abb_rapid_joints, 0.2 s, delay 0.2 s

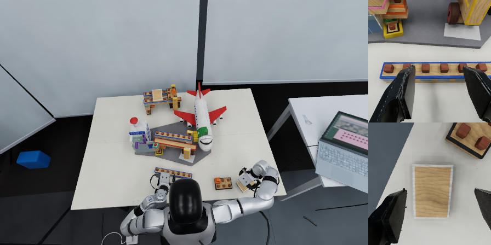R joints -30 -91 45 36 14 -61 72, 166 -334 63, -12 25 -96, 89 46 1, 79. L joints -5 48 -24 -56 -65 41 54, 239 86 86, 83 -24 -50, -28 -96 0, 55. Camera -83 6 1153, 52 -3 -85, -9 -100 -2
T_ROB_R: MoveAbsJ [-29.7,-91.4,45.1,35.6,13.5,-61.3,72.3], vmax, fine, tool0;
T_ROB_R: g_MoveTo 78.7;
T_ROB_L: MoveAbsJ [-4.6,48.2,-24.2,-55.8,-64.6,41.0,54.4], vmax, fine, tool0;
T_ROB_L: g_MoveTo 55.1;

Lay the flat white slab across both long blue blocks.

T_ROB_R: MoveAbsJ [-29.9,-91.4,45.2,37.7,14.1,-62.0,73.6], vmax, fine, tool0;
T_ROB_R: g_MoveTo 79.3;
T_ROB_L: MoveAbsJ [-4.6,48.4,-24.4,-55.8,-64.7,40.6,54.6], vmax, fine, tool0;
T_ROB_L: g_MoveTo 55.8;
